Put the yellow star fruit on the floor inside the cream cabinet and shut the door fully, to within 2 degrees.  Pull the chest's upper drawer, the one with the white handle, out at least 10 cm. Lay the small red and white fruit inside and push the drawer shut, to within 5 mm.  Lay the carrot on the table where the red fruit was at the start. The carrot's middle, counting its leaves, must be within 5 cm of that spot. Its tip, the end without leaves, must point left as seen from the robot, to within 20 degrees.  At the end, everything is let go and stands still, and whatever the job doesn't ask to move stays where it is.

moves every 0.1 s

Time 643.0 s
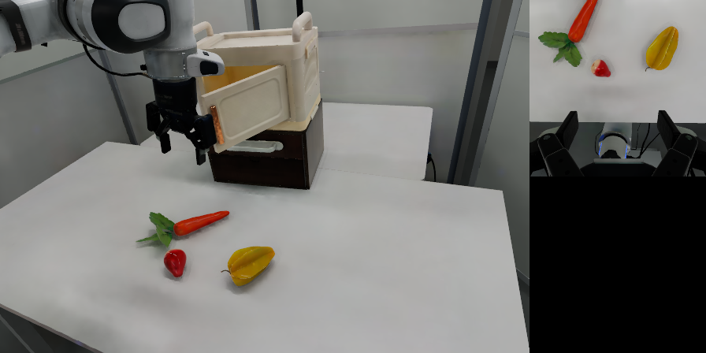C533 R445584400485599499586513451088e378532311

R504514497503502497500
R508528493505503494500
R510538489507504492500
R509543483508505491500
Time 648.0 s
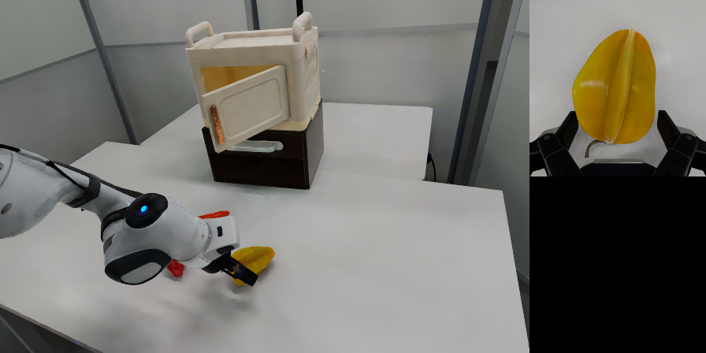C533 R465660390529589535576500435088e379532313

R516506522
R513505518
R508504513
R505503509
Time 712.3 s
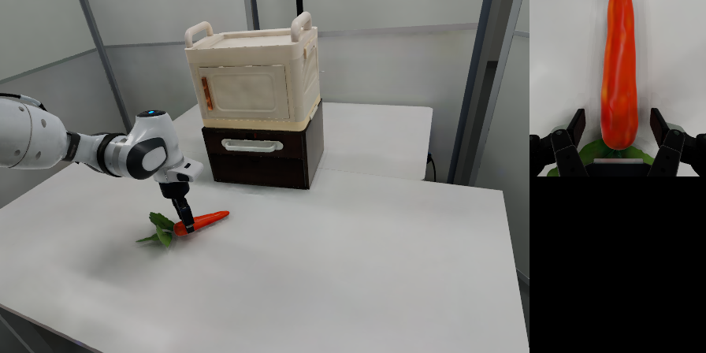C533 R420662439499600498546498411075e372545343

R505516509
R505510509
R504506509
R504505509502498499460
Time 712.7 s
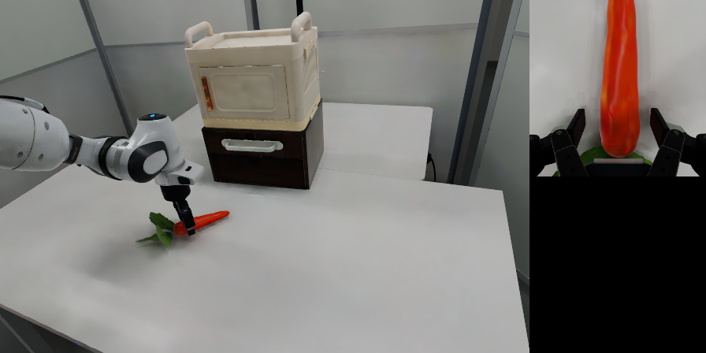C533 R420663440499600498546498411075e372546343

R504505509502498499460
R505505508502498499460
R505505508502499499460
R505505508502499499460
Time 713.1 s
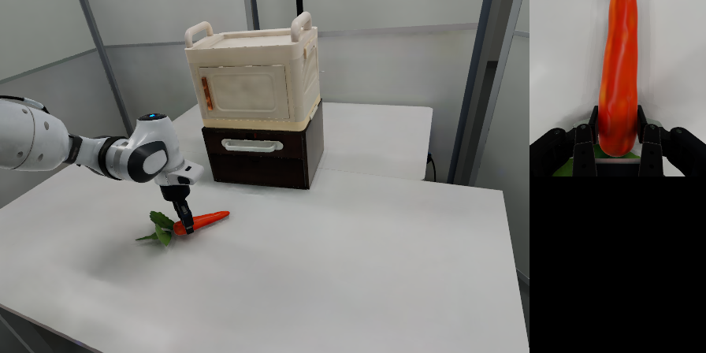C533 R420663440499600498546498411043e372546344

R505505508502499499460
R505505508502499499460
R505505508502499499460
R505505507
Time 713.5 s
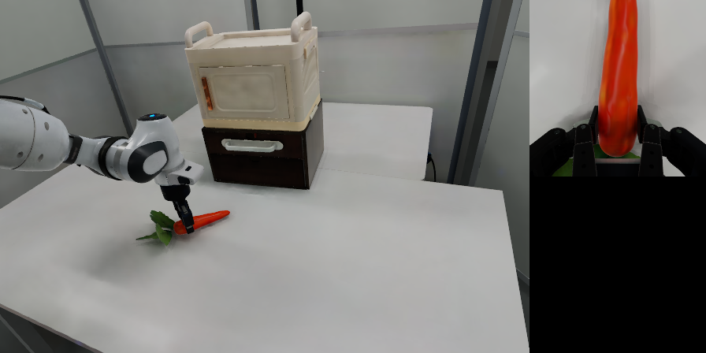C533 R420663440499600499546499411043e372546344

R505505506
R504505504
R504505504
R504492504
R503480503
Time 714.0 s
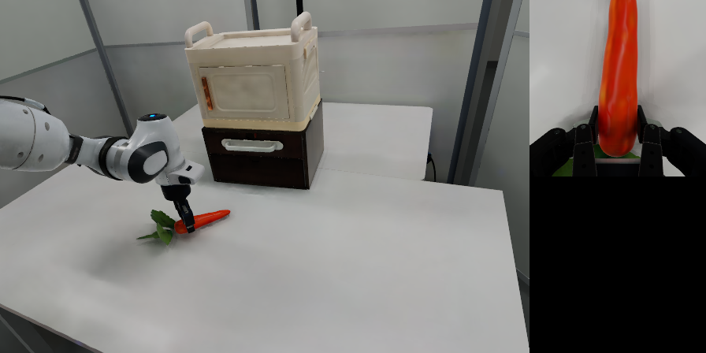C533 R420663441500600500547500412043e372546343

R503467503
R501458502
R499464498
R499474495
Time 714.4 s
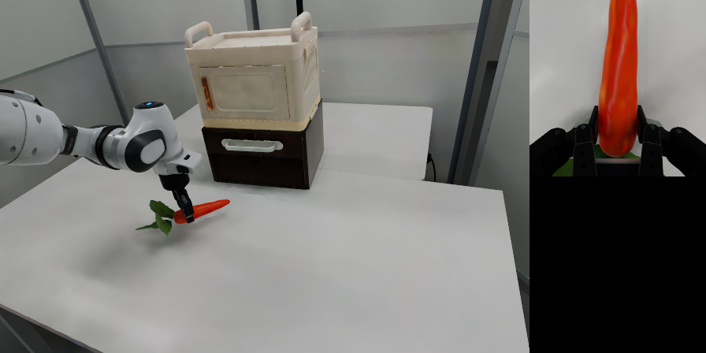C533 R421655443500600502547502412043e371545342

R499485493
R500492493
R500494493497499500490
R501493495
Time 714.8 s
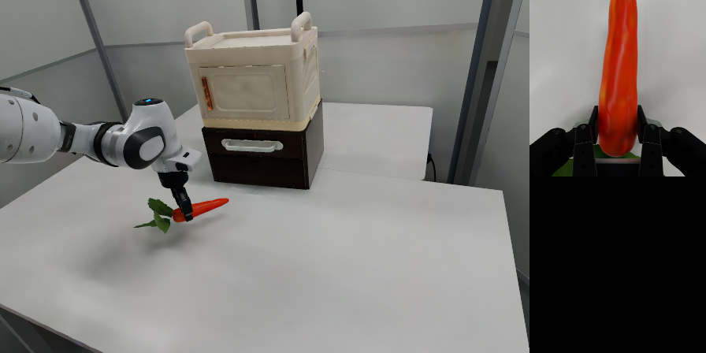C533 R421654443500600501547501412043e371544341

R501493496
R501493496
R501493496
R501493496
R501493496
R501493496
R502494496
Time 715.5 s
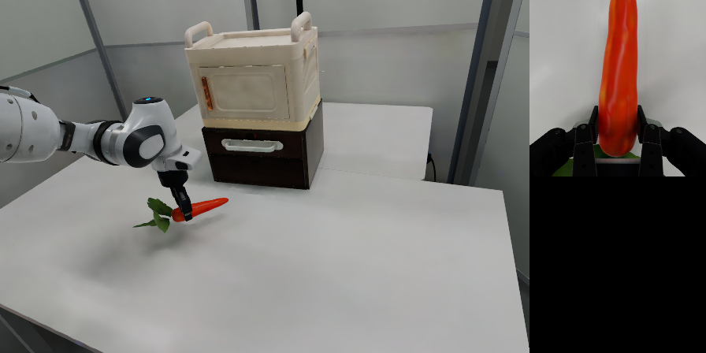C533 R421653442499600500547501412043e371544341

R501496497
R501498498
hold
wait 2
R500500495500492500490
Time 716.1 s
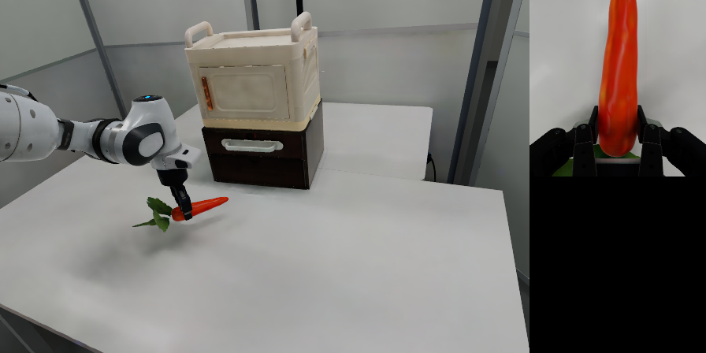C533 R421652442500600500548500412043e371543340

R500500492500484500490
R499499488500478500490
R499499484500475500490
R498499482500474501490
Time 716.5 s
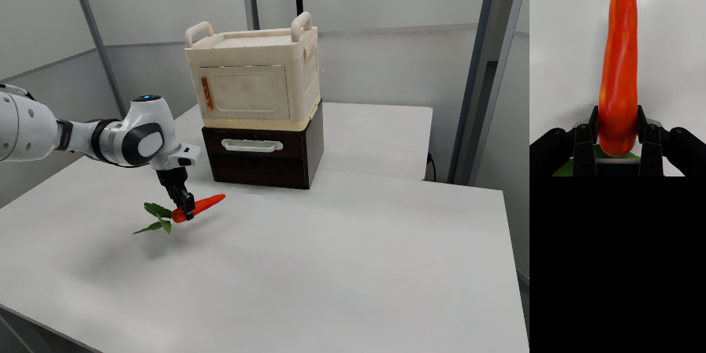C533 R421651440501600499566499424043e371543339

R497499481501474501490
R498499481501474501490
R498500481502474501490
R499500482502473501490
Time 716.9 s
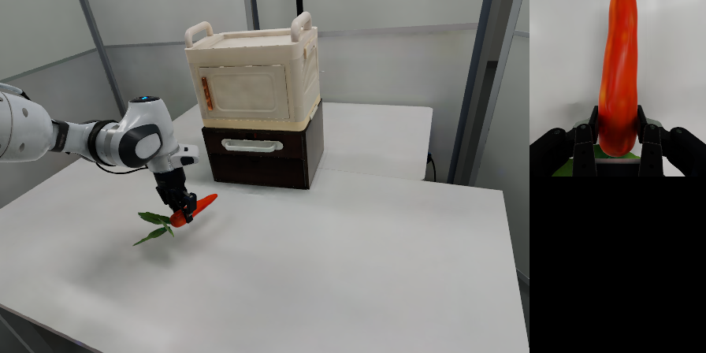C533 R421651435500600497583499445043e372541336

R499500483502473501490
R499501484503473500490
R499501485503473500490
R499501486504473500490
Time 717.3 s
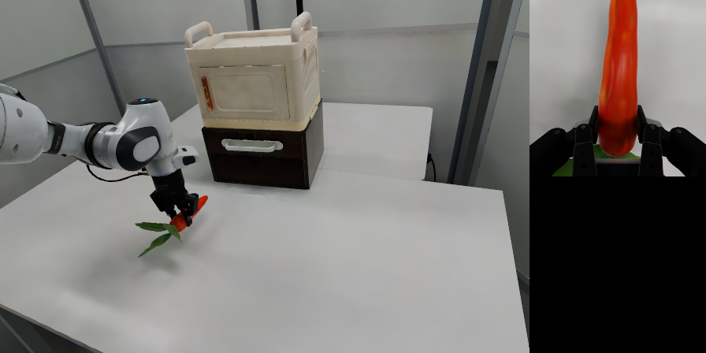C533 R421650430500600496595499469043e372539332

R499501486504473500490
R499502486504473500490
R498502486504473500490
R498502487504473500490
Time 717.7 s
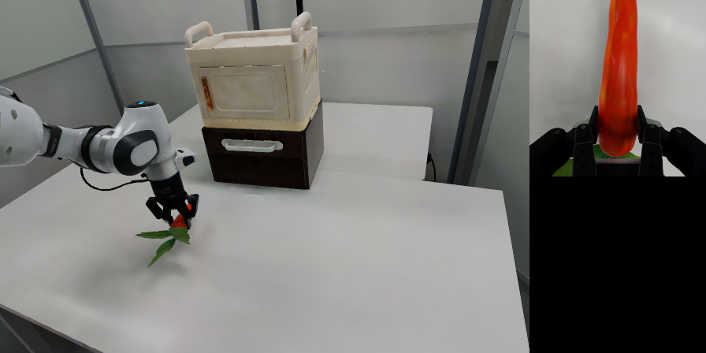C533 R421651426500600496600500496043e372537329

R499502487504473500490
R499503487504473500490
R499503486504473500490
R499504486505473500490
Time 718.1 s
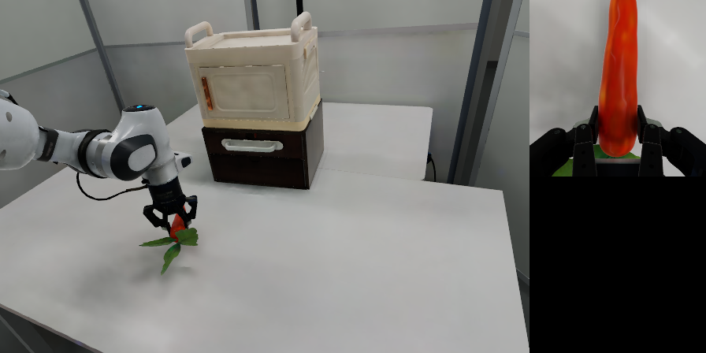C533 R420651421499600496597502524043e372535326

R499504486505473500490
R499504486505474500490
R499504486504474500490
R500505487504475499490
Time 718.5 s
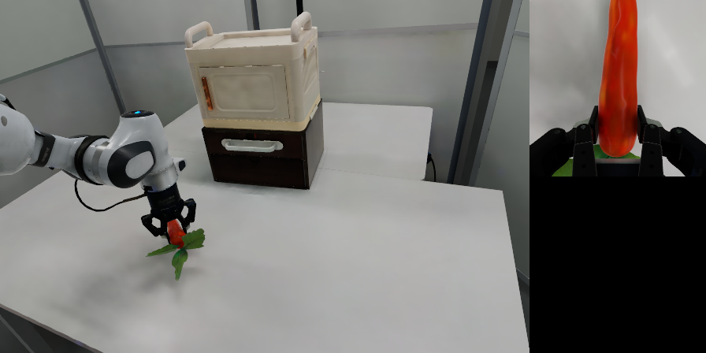C533 R420653416499600496587503549043e373534323

R500506488505475499490
R500509490505476499490
R500510490505477500490
R501514493504480500490
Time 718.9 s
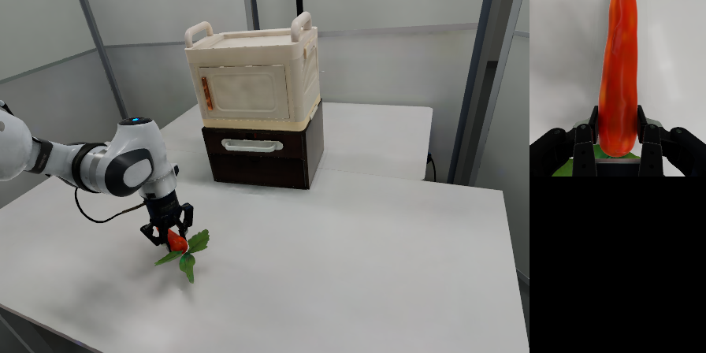C533 R420655413499600496573503569043e373533320

R502515496504484499490
R502514499505488499490
R503513501505491499490
R503513503504494499490
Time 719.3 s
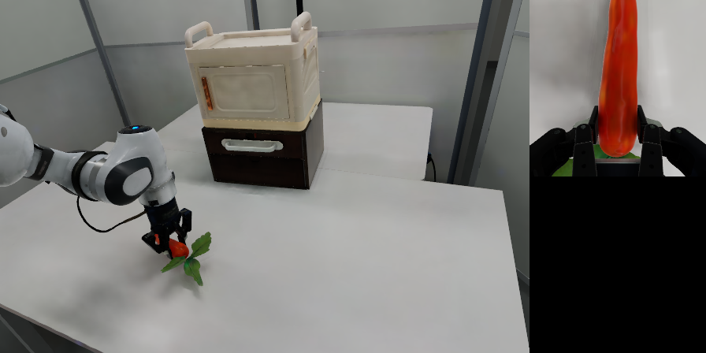C533 R419658411500600496563503577043e373533320

R503513504504495499490
R504514505504496499490
R504515506504496500490
R504514507504497500490
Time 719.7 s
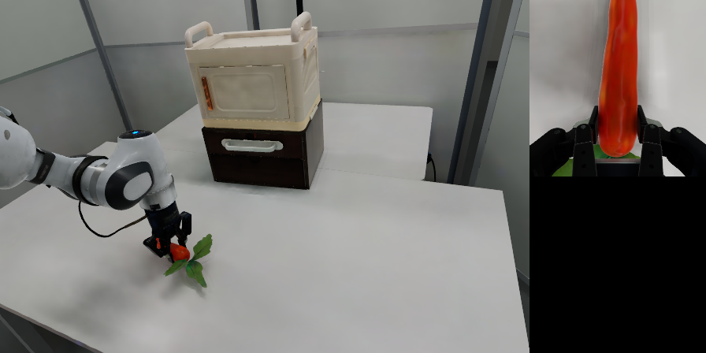C533 R419661410500600496559503580043e373533321

R503511507504499500490
R503508508504500500490
R502506508504501500490
R502505508505501500490
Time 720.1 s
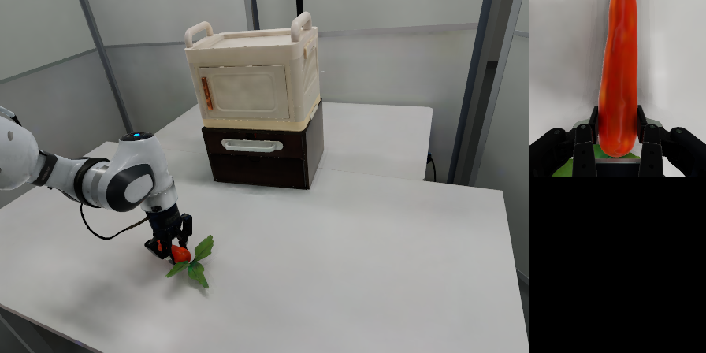C533 R420662410500600496558503582043e373534322

R502505508505501500490
R502505508505501500490
R502505507504501501490
R502505507504501501490
R502505507504501501490
R502505507504501501490
R502505507504502501490
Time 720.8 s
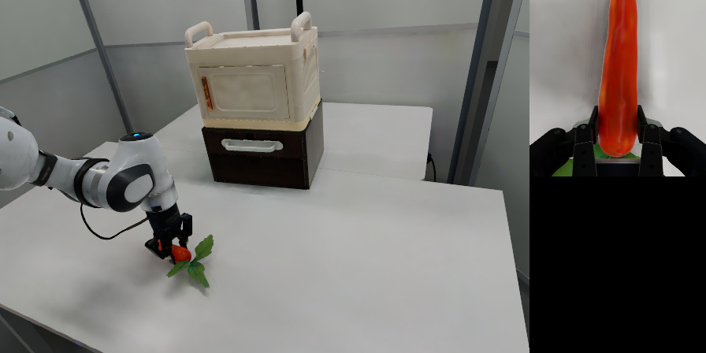C533 R420662410501600496557503582043e373534322

R501505507504502501490
R502505507504502501490
R502505507504502501490
R502505507504502501490
R502505507504502501490
R502505507504502501490
R502505506504501500490
R501504504
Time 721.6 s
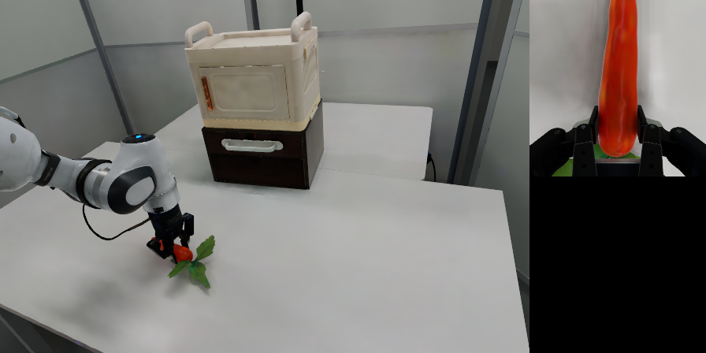C533 R420663411500600499559501581043e373534323

R499502502
R498500501
R498500501
R498500501
R498500501
R498500501
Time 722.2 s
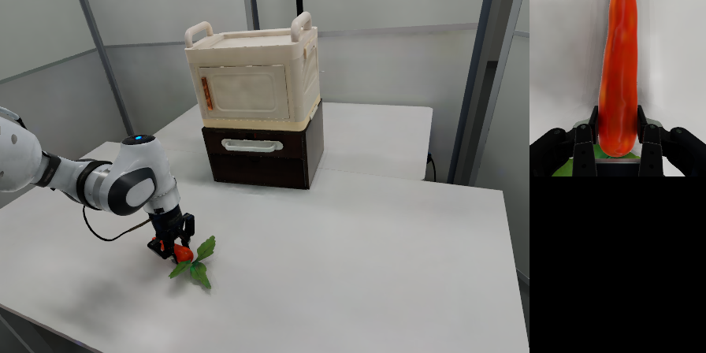C533 R421663412500600500559500581043e373534323

R498500501500500500532
R498500500500500500532
R499500500500500500532
R499500500500500500526
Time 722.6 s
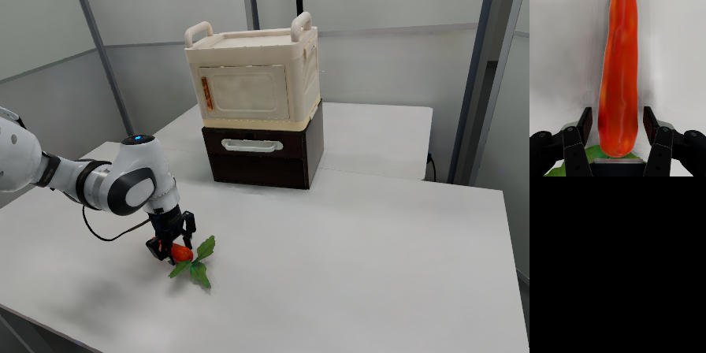C533 R420663412500600500558500581068e373534323

R499500499500500500514
hold
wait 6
R500476500
R500452500
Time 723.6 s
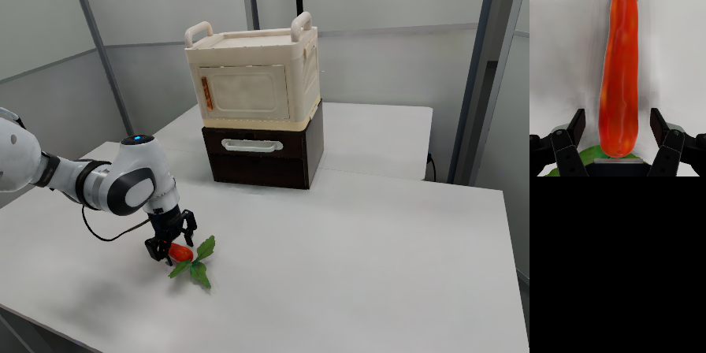C533 R420662412500600500558500581075e373534321

R500430499
R500416497
R500411494
R500412493
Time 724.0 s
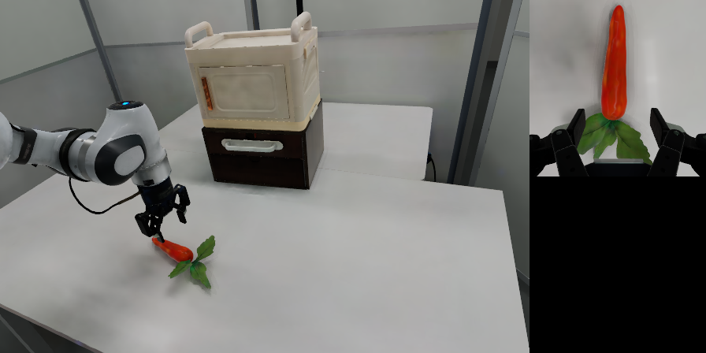C533 R420640414499600503558498582075e373531311

R500439493497501499500
R501465493496502499500
R502487493496502499500
R503497494495502498500
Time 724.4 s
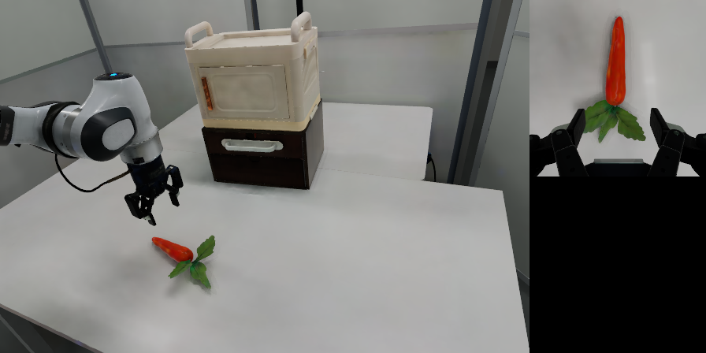C533 R420629413498600504558498582075e373529305

R503499495495501498500
R502499496495501498500
R503499496495501498500
R503499496495501498500
R504499496495501498500
R504499496495502498500
R504499496495502498500
R504499496495501498500
R504498496495501498500
R504498496496501498500
R504498496496501498500
R504498496496501498500
R503498496496501498500
R503498497496501498500
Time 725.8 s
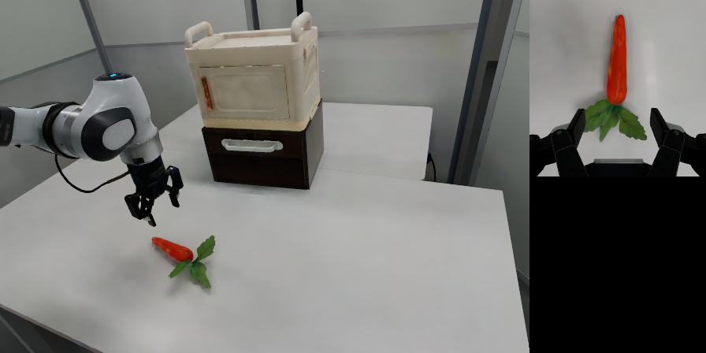C533 R420629412499600503558498582075e373529305

R502498498496501498500
R503498498496501499500
R503497498497501499500
R503497498497501499500
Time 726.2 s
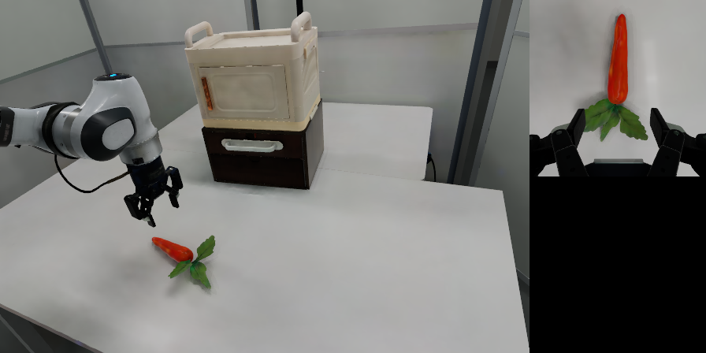C533 R419629412499600503558499582075e373529305

R503497499497501499500
R503497499497501499500
R503497499497501499500
R503497499497501499500
R502497499497501499500
R502498500497501498500
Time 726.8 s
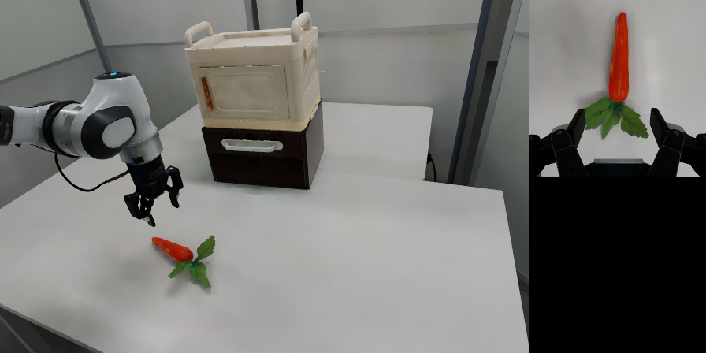C533 R420628412499600501558499581075e373529305

R502499501
hold
hold
R502500500
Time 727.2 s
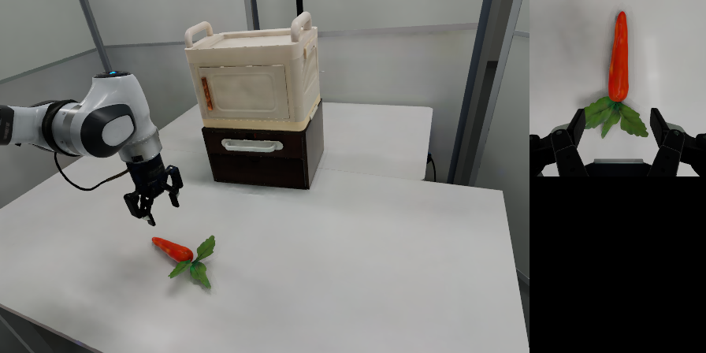C533 R420628412500600500558500581075e373529306

hold
hold
hold
hold
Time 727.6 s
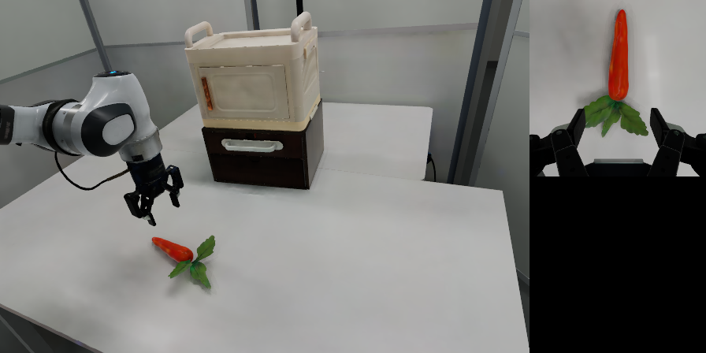C533 R420628412500600500558500581075e373530306

done
